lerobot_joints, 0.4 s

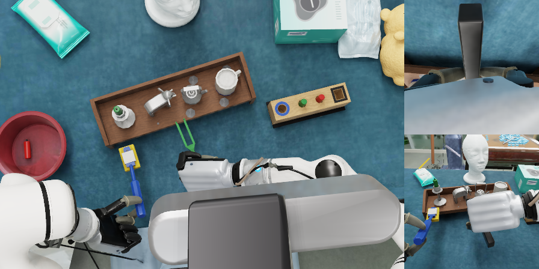R joints 21 -101 57 -95 119 40 45, 307 -16 108, 52 9 -85, -26 96 -5, 17, tips -6 79 129, -6 122 136, -13 89 82, -31 89 77, -50 95 73. L joints -116 -74 63 -116 113 56 -224, 227 112 163, 49 -82 -30, -48 4 -88, 17, tips -6 74 128, -5 116 135, 6 83 82, 24 84 76, 43 90 74. Camera 210 -16 1111, 15 -2 -99, -12 -99 0
{"right_j1.pos": 21.3, "right_j2.pos": -100.9, "right_j3.pos": 57.0, "right_j4.pos": -94.6, "right_j5.pos": 118.5, "right_j6.pos": 39.6, "right_j7.pos": 44.7, "right_grip.pos": 17, "right_thumb_x.pos": -6.0, "right_thumb_y.pos": 78.7, "right_thumb_z.pos": 129.2, "right_index_x.pos": -5.8, "right_index_y.pos": 121.6, "right_index_z.pos": 135.5, "right_middle_x.pos": -13.5, "right_middle_y.pos": 88.6, "right_middle_z.pos": 82.5, "right_ring_x.pos": -30.9, "right_ring_y.pos": 89.0, "right_ring_z.pos": 77.1, "right_little_x.pos": -49.6, "right_little_y.pos": 94.7, "right_little_z.pos": 73.5, "left_j1.pos": -115.7, "left_j2.pos": -74.3, "left_j3.pos": 62.8, "left_j4.pos": -115.6, "left_j5.pos": 112.8, "left_j6.pos": 55.5, "left_j7.pos": -223.9, "left_grip.pos": 18, "left_thumb_x.pos": -6.0, "left_thumb_y.pos": 73.5, "left_thumb_z.pos": 127.7, "left_index_x.pos": -4.6, "left_index_y.pos": 116.5, "left_index_z.pos": 135.0, "left_middle_x.pos": 6.3, "left_middle_y.pos": 83.4, "left_middle_z.pos": 81.6, "left_ring_x.pos": 24.3, "left_ring_y.pos": 84.1, "left_ring_z.pos": 76.4, "left_little_x.pos": 43.0, "left_little_y.pos": 89.9, "left_little_z.pos": 74.1}

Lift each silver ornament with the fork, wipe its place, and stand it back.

{"right_j1.pos": 12.8, "right_j2.pos": -99.1, "right_j3.pos": 48.0, "right_j4.pos": -108.9, "right_j5.pos": 106.7, "right_j6.pos": 15.6, "right_j7.pos": 55.2, "right_grip.pos": 0, "right_thumb_x.pos": -6.0, "right_thumb_y.pos": 77.9, "right_thumb_z.pos": 129.4, "right_index_x.pos": -5.8, "right_index_y.pos": 121.0, "right_index_z.pos": 135.3, "right_middle_x.pos": -13.5, "right_middle_y.pos": 88.6, "right_middle_z.pos": 82.5, "right_ring_x.pos": -30.9, "right_ring_y.pos": 89.0, "right_ring_z.pos": 77.1, "right_little_x.pos": -49.6, "right_little_y.pos": 94.7, "right_little_z.pos": 73.5, "left_j1.pos": -115.7, "left_j2.pos": -74.3, "left_j3.pos": 62.8, "left_j4.pos": -115.6, "left_j5.pos": 112.8, "left_j6.pos": 55.5, "left_j7.pos": -223.9, "left_grip.pos": 0, "left_thumb_x.pos": -6.0, "left_thumb_y.pos": 73.2, "left_thumb_z.pos": 127.8, "left_index_x.pos": -4.6, "left_index_y.pos": 116.2, "left_index_z.pos": 134.8, "left_middle_x.pos": 6.3, "left_middle_y.pos": 83.4, "left_middle_z.pos": 81.6, "left_ring_x.pos": 24.3, "left_ring_y.pos": 84.1, "left_ring_z.pos": 76.5, "left_little_x.pos": 43.0, "left_little_y.pos": 89.9, "left_little_z.pos": 74.0}
